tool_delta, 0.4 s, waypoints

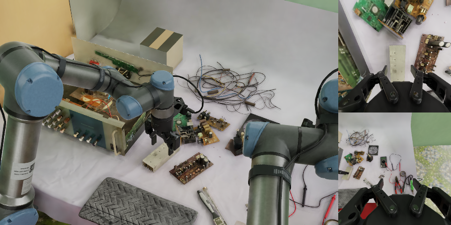R 406 906 861, 22 89 39, 88 0 -48, 87. L -24 1256 1185, 0 100 0, 77 0 -64, 72. Camera 1307, 0 68 74, 100 0 0

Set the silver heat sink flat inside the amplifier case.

L498496533500500500499
